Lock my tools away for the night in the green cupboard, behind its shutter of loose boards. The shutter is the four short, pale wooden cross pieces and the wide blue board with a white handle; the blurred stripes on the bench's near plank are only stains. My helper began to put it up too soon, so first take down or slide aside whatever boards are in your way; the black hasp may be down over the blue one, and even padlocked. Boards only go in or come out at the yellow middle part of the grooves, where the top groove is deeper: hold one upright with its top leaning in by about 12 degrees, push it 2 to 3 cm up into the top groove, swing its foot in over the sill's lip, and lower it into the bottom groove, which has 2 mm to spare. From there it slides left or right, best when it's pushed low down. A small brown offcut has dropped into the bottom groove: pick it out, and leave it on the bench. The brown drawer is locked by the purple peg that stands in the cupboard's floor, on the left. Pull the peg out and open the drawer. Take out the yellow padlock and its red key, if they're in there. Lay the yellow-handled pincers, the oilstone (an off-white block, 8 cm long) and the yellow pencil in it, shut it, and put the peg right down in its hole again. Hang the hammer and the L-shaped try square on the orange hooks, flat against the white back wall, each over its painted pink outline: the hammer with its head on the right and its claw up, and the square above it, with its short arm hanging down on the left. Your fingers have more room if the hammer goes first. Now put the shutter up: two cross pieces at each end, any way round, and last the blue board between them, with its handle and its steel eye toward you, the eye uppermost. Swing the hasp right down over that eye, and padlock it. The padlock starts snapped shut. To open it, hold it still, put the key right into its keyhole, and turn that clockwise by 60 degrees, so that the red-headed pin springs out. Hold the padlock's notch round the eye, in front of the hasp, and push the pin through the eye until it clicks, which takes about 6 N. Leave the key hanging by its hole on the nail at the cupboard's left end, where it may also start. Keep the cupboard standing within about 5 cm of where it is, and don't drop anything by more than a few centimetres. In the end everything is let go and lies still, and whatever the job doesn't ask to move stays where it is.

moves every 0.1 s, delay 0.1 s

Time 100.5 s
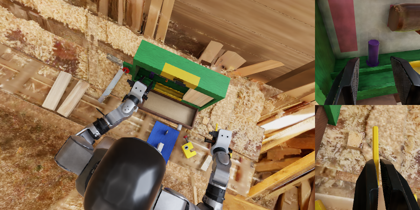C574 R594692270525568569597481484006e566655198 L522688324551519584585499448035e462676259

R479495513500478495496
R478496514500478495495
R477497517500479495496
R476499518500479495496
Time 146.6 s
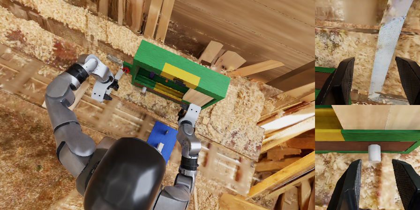C574 R566698296526567569594498466035e553670220 L479702317516599502408514536047e451642290

L498497508503504503500
L497497507503503503500
L497497507503502503500
L499496507503502502500
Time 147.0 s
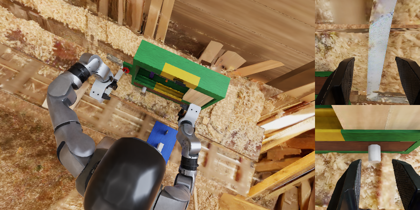C574 R566698296526567569594498466035e553670220 L477702319510599504410507543047e452641291

L500496506
L501496505
L503495504
L503495505
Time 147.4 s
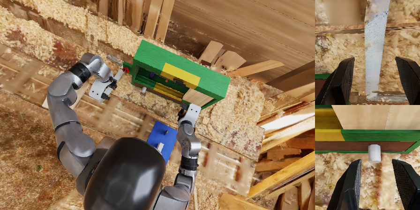C574 R566698296526567569594498466035e553670220 L477702319508600505411505545047e452641291

L503495505
L503495505
L502497503
L502498502
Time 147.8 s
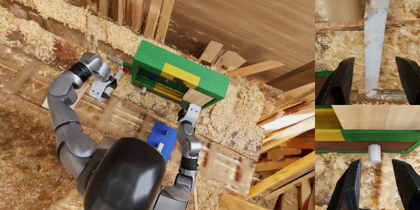C574 R566698296526567569594498466035e553670220 L477702320508599506410505544047e452641291

L502498501
L501498501
hold
hold
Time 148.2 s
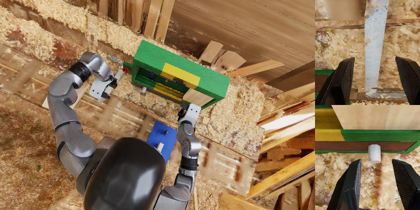C574 R566698296526567569594498466035e553670220 L477701320509599506410505544047e453641291

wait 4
L500507500
L501513500
L500519501
L497523499
